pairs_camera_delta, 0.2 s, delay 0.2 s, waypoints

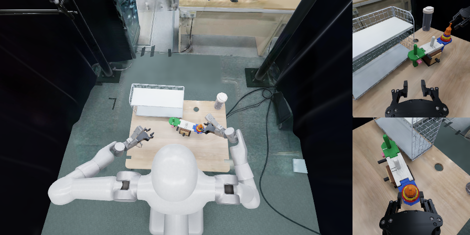R 198 67 1292, -54 -16 83, 65 -70 28, 40. L -181 101 1257, 65 -38 66, 68 67 -28, 31. Camera 1415, -1 -38 -92

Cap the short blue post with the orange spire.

R: position x=+56 y=+40 z=+0 rotation rx=+2.5 ry=-6.1 rz=+4.5 grip=+1 | L: position x=+0 y=+0 z=+0 rotation rx=+0.7 ry=+0.4 rz=+0.2 grip=+1
